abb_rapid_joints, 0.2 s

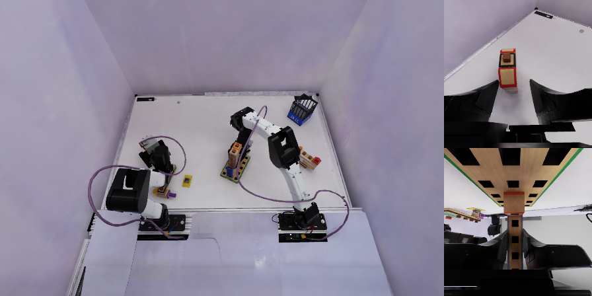R joints 32 137 116 -91 -32 53, 249 -12 83, -56 27 -78, -45 -89 1, 31. L joints -5 84 16 46 -42 -15, 327 388 66, 74 61 -27, 63 -77 0, 71. Camera -178 27 953, 51 1 -86, 0 -100 -2
T_ROB_R: MoveAbsJ [32.4,137.2,116.5,-91.3,-32.4,53.2], vmax, fine, tool0;
T_ROB_R: g_MoveTo 31.3;
T_ROB_L: MoveAbsJ [-4.6,84.2,16.1,46.4,-42.0,-14.7], vmax, fine, tool0;
T_ROB_L: g_MoveTo 70.5;

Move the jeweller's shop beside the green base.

T_ROB_R: MoveAbsJ [33.2,137.4,115.9,-89.6,-31.3,54.1], vmax, fine, tool0;
T_ROB_R: g_MoveTo 0.0;
T_ROB_L: MoveAbsJ [-4.0,87.4,14.2,52.2,-42.8,-15.1], vmax, fine, tool0;
T_ROB_L: g_MoveTo 71.1;
